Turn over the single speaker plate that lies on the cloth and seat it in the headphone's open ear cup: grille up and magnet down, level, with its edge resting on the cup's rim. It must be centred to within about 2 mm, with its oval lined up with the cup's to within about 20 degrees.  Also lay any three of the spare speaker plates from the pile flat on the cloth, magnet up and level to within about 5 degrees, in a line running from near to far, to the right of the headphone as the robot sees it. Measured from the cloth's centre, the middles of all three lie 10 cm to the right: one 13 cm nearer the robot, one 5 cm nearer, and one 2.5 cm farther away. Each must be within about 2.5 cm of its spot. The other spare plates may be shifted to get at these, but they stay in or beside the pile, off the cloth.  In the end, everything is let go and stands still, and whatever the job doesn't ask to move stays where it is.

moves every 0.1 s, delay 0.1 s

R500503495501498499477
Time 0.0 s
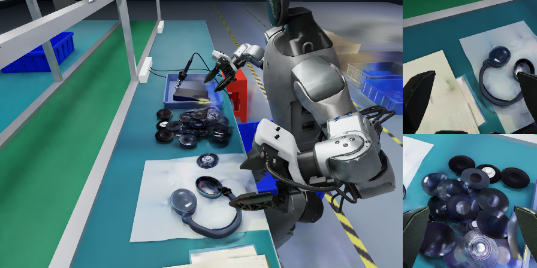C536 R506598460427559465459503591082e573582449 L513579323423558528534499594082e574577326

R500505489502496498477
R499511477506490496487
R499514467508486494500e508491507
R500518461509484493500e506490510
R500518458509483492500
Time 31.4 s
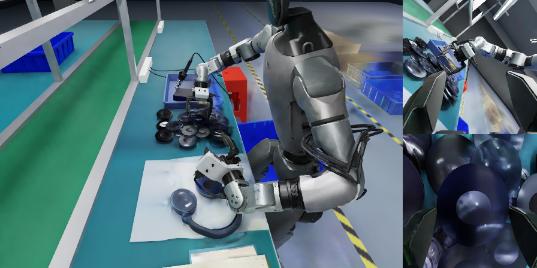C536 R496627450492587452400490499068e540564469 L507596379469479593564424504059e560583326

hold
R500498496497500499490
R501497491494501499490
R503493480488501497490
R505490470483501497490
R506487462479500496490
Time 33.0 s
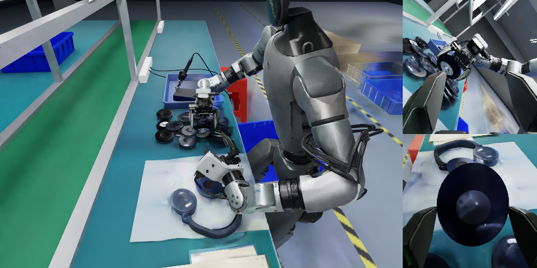C536 R501614414498533406400507505068e542576462 L507597379469479593564423504059e560583326

R510485459477499495490
R510484461477499495490
R509484462477499495490
R507489475485499497490
R506487478485499497490
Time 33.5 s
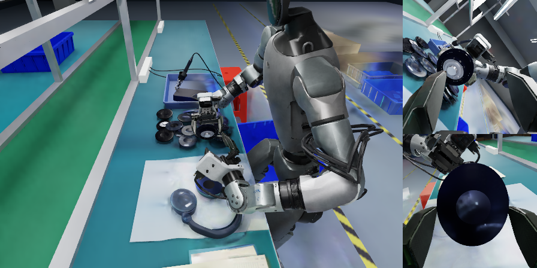C536 R503608399497501400401516503068e543583454 L507597379469479593564423504059e560583326

R506482477482499497490
R506476474478499496490
R506475477479499496490
R506480482484498496490
R506485485488498497490
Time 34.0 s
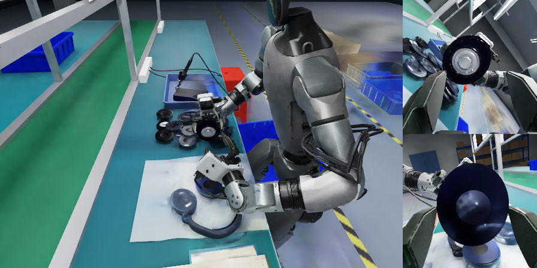C536 R503601391495478403402520501068e544587448 L507597379469479593564423504059e560583326

R506491489493497499490
R506494491495497500490
R506497493497497500490
R506497494498497500490
R506497494498497500490
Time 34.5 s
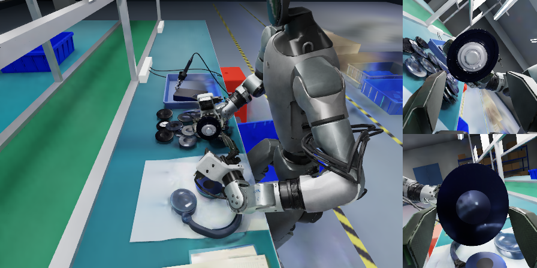C536 R504598389494469405403523499068e544588446 L507597379469479593564423504059e560583326

R506497493498497500490
R504498495
R503499496
R502499498
hold
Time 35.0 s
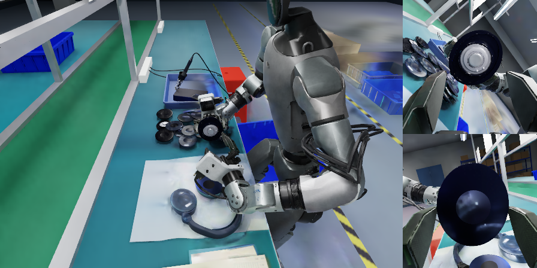C536 R505597388496468405403523497068e544588445 L507597379469479593564423504059e560583326

hold
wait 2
L498498503501500500500
L497497506502499500500
L496496511503499501500
L496494515504499501500
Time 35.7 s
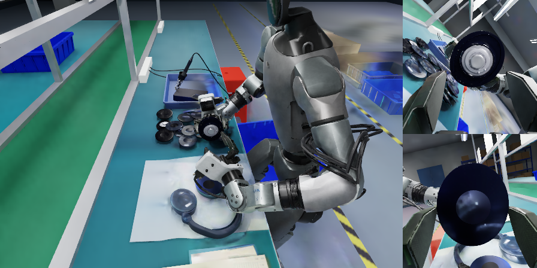C536 R505597388496467406403523496068e544588445 L507596380469478592564423503059e560583326

L496495513503499501500
L497496512
L498497512
Re496497504 L499497511
Re495497505 L499498509
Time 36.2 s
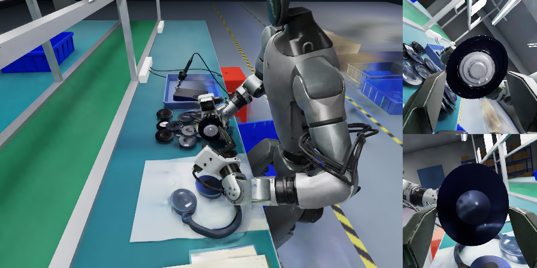C536 R505597387496468405403523496068e544588445 L506595384467475591564423502059e560585329

L499498507
R498501501 L499498507
R498501501 L500497506501500501489
L500497506501500501489
L500498505501500501493
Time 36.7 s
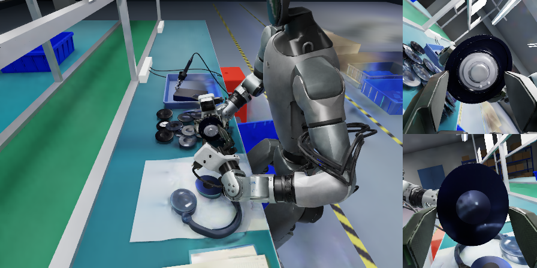C536 R505597387496467406403523496068e543587446 L505595387467475591564423502052e559586330

L500498504
L500498503
L499498502
L500498502500500501460
L500498502500500501460
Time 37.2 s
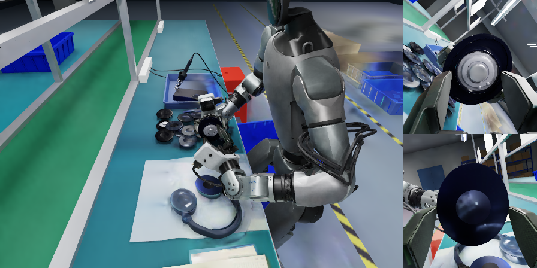C536 R505597387496467406403523496068e543587446 L505595387467475591564424502046e559587330

L500498502500500501460
L500499502500500500460
L500499501501500500460
R501501500500500500515
R501501500500500500515
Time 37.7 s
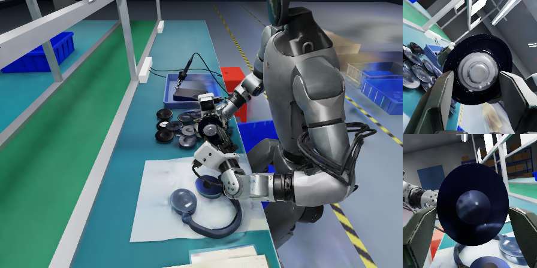C536 R505597388496467406403522496068e543587447 L505595388467475591565424502044e559587330

R501501500500500500513
hold
hold
hold
hold
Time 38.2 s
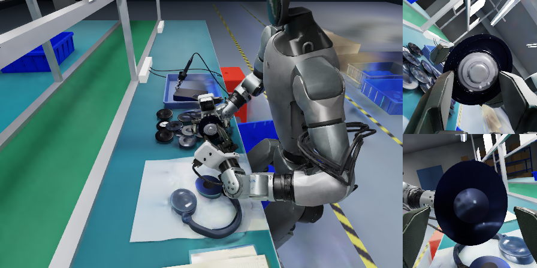C536 R505597388496467406403523497081e543587447 L505595388468474591565424501044e559587330

R500500505501500501500 L499502497498501500490
R500500511 L499503495496501501490
R499501516503499501478 L498505496493502501490
R499500517504498502478e495491515 L497507498492502502490
R498500518505498502487e494490516 L496508499490503502490
R500500515504498503500 L497508500491503502490
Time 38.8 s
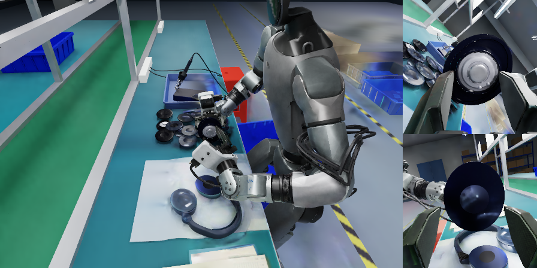C536 R505598393498472404402521496061e543585450 L505596387471480593567426505044e557586329

R500501514505498503500 L497509501490503502490
R500502515507497504500 L496510503489503502490
R499503517509497504500 L496511504487504502490
R500502514508497504500 L497510504489503502490
R500503515509496504500 L497509504489504502490
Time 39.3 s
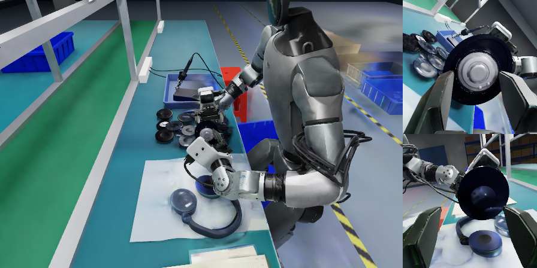C536 R506600399503482402402518494060e541582455 L503599387476493597570430513044e553585327

R499503516509496505500 L496510504488504503490
R499504517510496505500 L496510504487504503490
R498504515509498504500e493487511 L497510504489503502490
R498504516509498505500e493486511 L497509504489503502490
R499504516509498504500 L496509504488503503490
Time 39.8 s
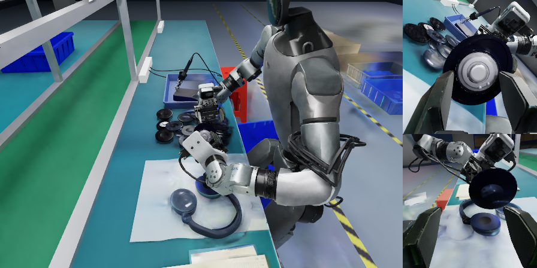C536 R507602405511496401401513489060e540578459 L501603389481508598574436519044e549583326

R499505517510498504500 L495510504487504503490
R498504516509498504500 L496509503489503503490
R498503515509497505500 L496509502489503503490
R498504517509497505500 L496510502488503503490
R498505520511497505500 L495510503487504503490
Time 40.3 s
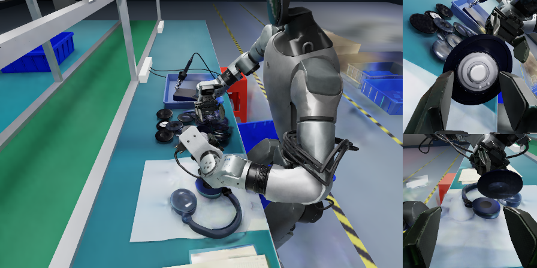C536 R507604411515509402401509485060e538574462 L499606391486523596578443525044e545583326

R498504517509497504500 L496509503489503503490e490501504
R497504517510497505500 L496509502489503503490e491501505
R497504518510498505500e493486507 L494509502488503503490
R497505520511498505500e493484508 L491508502487503504490
R498504517509498504500 L494508502489503503490
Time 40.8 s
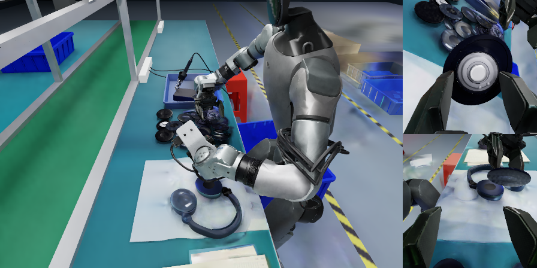C536 R508606418521524405402505479060e536570464 L498609392490538592582451529044e540582327

R498504516508499504500 L496509503489503503490
R497504518510498505500 L495509503488503504490
R497505520512497505500 L494509503487504504490
R497504518510498505500 L494508502489503503490
R497504518510498505500 L494508502489503503490
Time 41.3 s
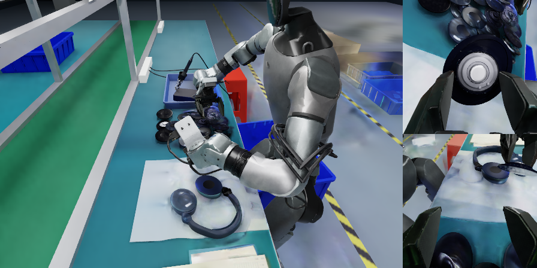C536 R509608424525537410403503475060e535566466 L496613394493552585586460532044e534581329

R497504519510498505500 L494509502488503503490
R497504521511498505500 L493510502487503504490
R496503519510499505500e494486504 L493509500489502503490
R496503519510498505500e494486504 L493509500489502503490
R497504520510498505500 L492509501488502504490
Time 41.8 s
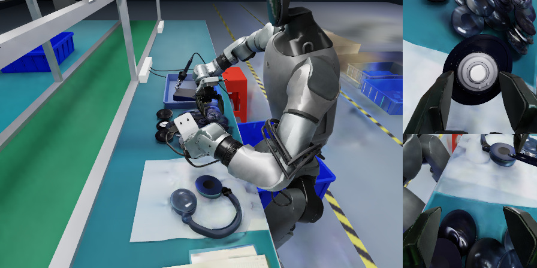C536 R509610430527550418405501469060e534563468 L495616395496564577589467532044e528580332

R498505520510499505500 L491509502487503505490
R497504519510499505500 L492508500488502504490
R496504519510498505500 L492508500488502504490
R496504520511498505500 L492508500488502504490
R496504522512498506500 L490508501487503504490
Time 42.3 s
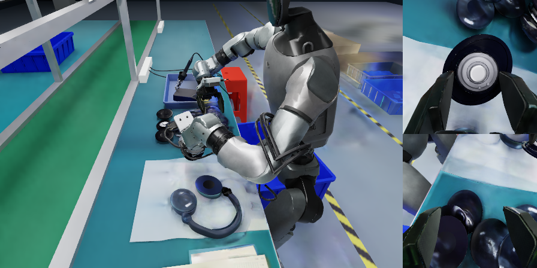C536 R510613436529561426407500464060e534560469 L493619397497575566592477531044e523579336

R496503520511499505500 L491508500489502504490
R496502518510498506500 L491508500488502504490
R496502519510497506500 L490508500488502505490
R496503522511497506500e497487502 L489507500487503505490
R496502519510498505500e497489501 L490507499488502505490
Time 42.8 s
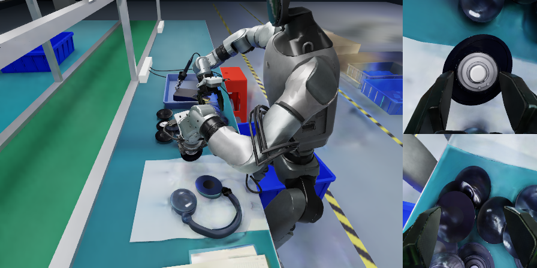C536 R510615443528573437409500459060e534557470 L491623398497585553595485529044e518577342

R498503521511499505500 L490507499489502505490
R499505521511499505500 L490507499489502505490
R498504522511498505500 L489507499488502505490
R497503519510498505500 L490506499490502505490
R496502520510498505500 L490507497492501504490
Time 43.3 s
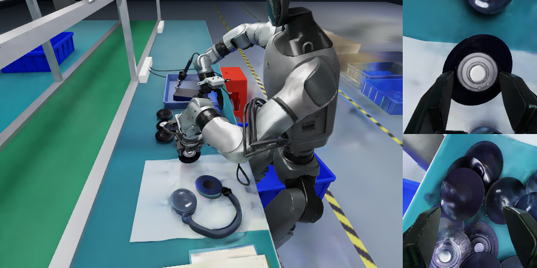C536 R511617450527582449411501454060e534554470 L490626399496592540597493525044e514575347

R496502521511498506500 L491508495494500504490
R495502522511498506500 L491508496496500504490
R495501519510498506500 L491506498497500504490
R495501518509499506500 L492506498498500503490
R495501518509499506500 L493505498
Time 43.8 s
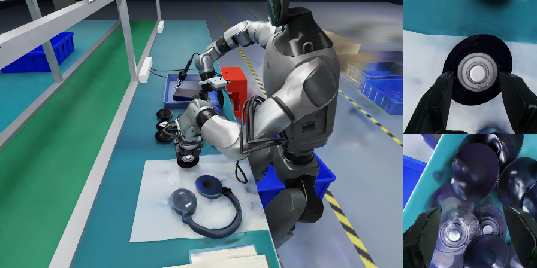C536 R512619456525589462414502449060e534551471 L489631397495594533597497524044e514575350

R495501518509499505500 L494504498
R495500516508499504500 L494504498
R495500516507500504500 L494503498
R495499515507500505500 L494502497
R495499514507500505500 L494501498
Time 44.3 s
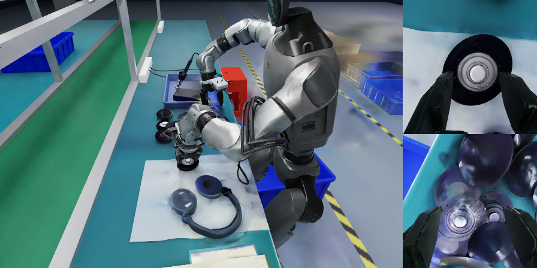C536 R512621461522593471416503446060e535550472 L488633396494594533597497524044e514576350

R496499513506500504500 L494501499
R495499512505501503500 L494500500
R495498512505501503500 L495500500
R495498512505501504500 L495499500
R495498512505501504500 L494499500
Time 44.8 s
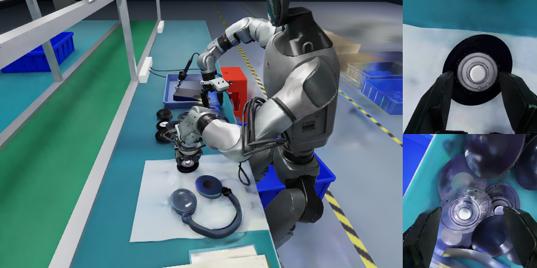C536 R512622463521595477417504444060e536549472 L488634396494594533597497524044e515576349

R496498511505501503500 L494499500
R495498511504501503500 L494500500
R496497511504501503500 L494500500
R496497511504501503500 L494500500
R496497510504501503500 L495500500
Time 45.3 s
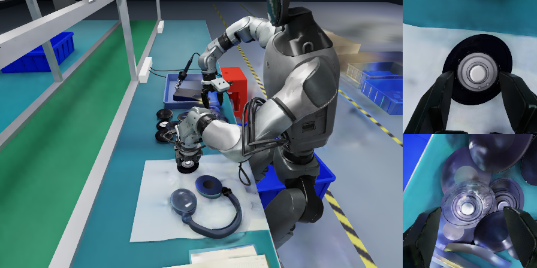C536 R512622465519596481418505443060e536548472 L488635396495594533597497524044e515577349

R495498509504501503500 L495500500
R495498510504501503500 L495500500
R495497511504501503500 L494500499
R496497511504501503500 L495500500
R496497511504502503500 L496501499
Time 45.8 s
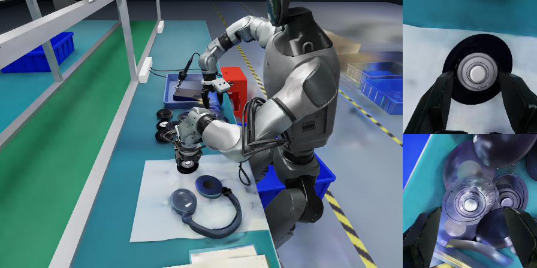C536 R512623467518597484419506442060e536548472 L488635396495594533597497524044e515577350

R496497510504502503500 L496500500
R495497508503502503500 L496500500
R495496507502502502500 L496500500
R495496507502502502500 L496500500
R495496507502502502500 L496500500
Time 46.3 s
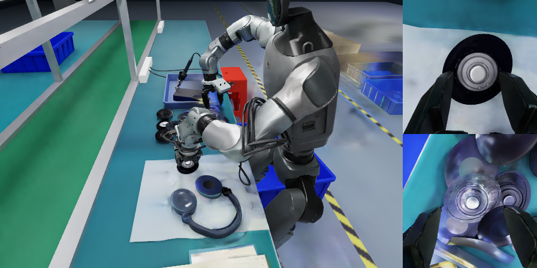C536 R512623467517598486419506442060e537547472 L488635396495594533597497524044e515577350

R495497505 L496500500
R497498504 L496500500
R498499503 L496500500
R499499501 L496500500
L496500500
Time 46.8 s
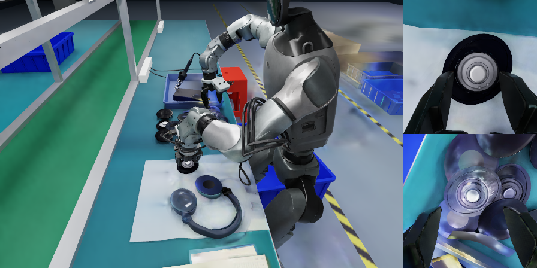C536 R511622469515598487418505443060e537547472 L488635396495594533597497524044e515577350

L496500500
L496500500
L496500500
L496500500
L496500500
L496500500
R501504500 L496500500500500502514
R502508499499500500500 L496500500500500502512
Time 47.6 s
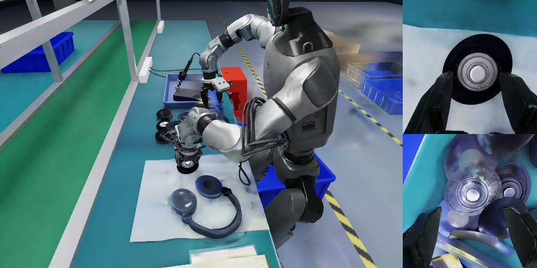C536 R511622469515598488418505443060e537547472 L488635396495594533597497524044e515577350

R503513498 L496500499499500502510
R505517498499500500500 L495500499
R505517499 L495500498
R504516500499500500500 L495499498
R503516500 L495498499
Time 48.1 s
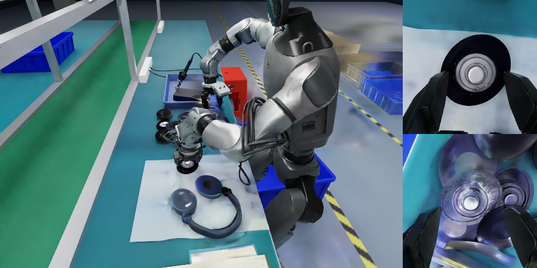C536 R511627468513598485418503443060e537550472 L488635396495594533597497524053e515577350

R504513501 L495495498
R504510501 L495493498
R504508502 L496489498
R504508500 L497486500502500501500
R503506500500499499489 L498482498503500501527
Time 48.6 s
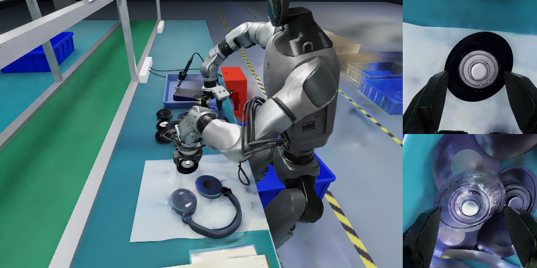C536 R511631468513598485417502444060e536553471 L488634395493595532597499524054e515576349

R503505500500499499489 L499481497504500501527
R503505500500499499493 L500482498504500501516
R503505499 L501483498505500501500
R502504500 L502483496505500501500
R502503499 L502481495506500501500
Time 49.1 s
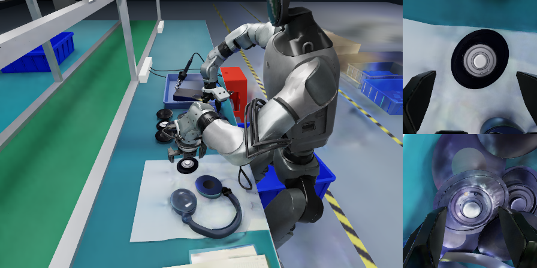C536 R511632468513598485418502443049e535554471 L487629393492593535597500524081e515575345

R502503499 L501485498504500501500
R503502499 L502485498505500501500
R503502499 L502485496505500501500
R502502500 L502482494507500502500
L502482496507501502500
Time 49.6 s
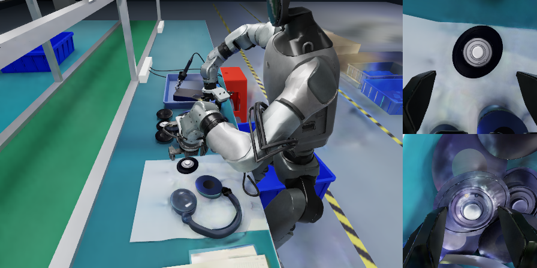C536 R511633468513598485418502443049e535554471 L489623390490591541597500524081e517574338

R501501500500500499460 L502482496507501501500
R501501500500500500460 L502481496507501501500
R500501499500501500460 L502481495507501501500
R500501499500501500460 L502482495507501502500
R500501499500500500460 L502481495507501502500
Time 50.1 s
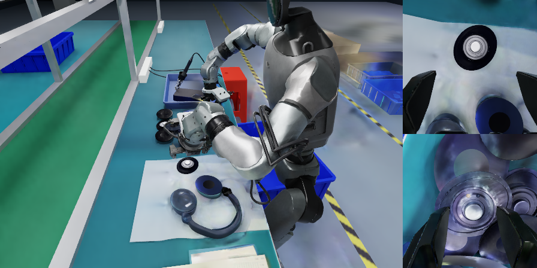C536 R512633468514598485418503443044e535555471 L490617387489587548597500524081e520572332

L502481495507500502500
L502480495507500502500
L502481495507501502500
R501500499 L502481494507501502500
R502499499 L502481494507501502500
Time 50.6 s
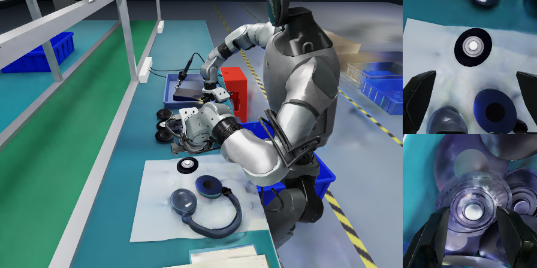C536 R512633468514598485418503443044e535555471 L491612384487583554597500523081e524570327

R503499499 L502480494507501502500
R503498499 L501481495507501502500
R505494500 L502481495507501502500e512498491
R506490499 L502481494507500502500e513498491
R506486498 L500480492507500503500
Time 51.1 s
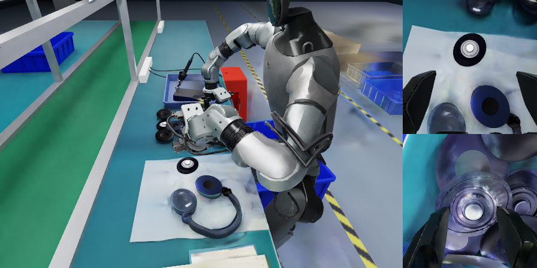C536 R513632468513598486418503443044e536553471 L494605381488577563598498522081e529567321

R502486499 L498483493505500504500
R500487499 L499487497504501502500
R499489499 L500491499503501501500
R499490500 L500493498
R499491500 L499494497
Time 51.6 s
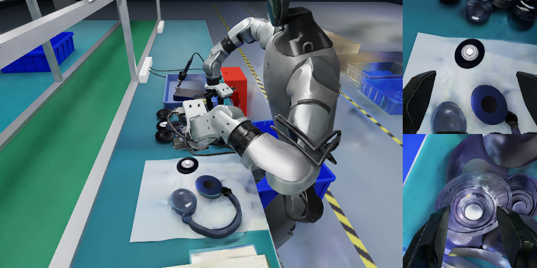C536 R514628468514598485418503442044e538549472 L494601379486573567598499521081e532566319

R499491500 L499494498501499501500
R499491501 L500495498
R499492501 L500495498502500501500
R499493501 L499495497
R499493500 L499495498
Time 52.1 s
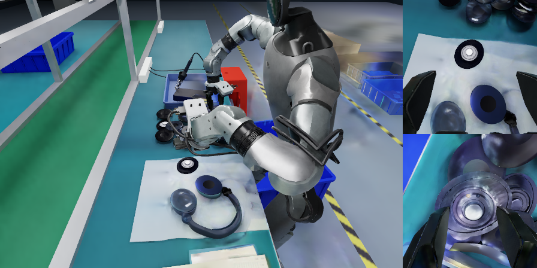C536 R514625468514598485418503443044e538547473 L494600378486572568598499521081e533566318

R499493501 L498496497
R499493501 L499496497
R499493501 L499496497
R499492500 L499496497
R499492500 L500496498501499500500
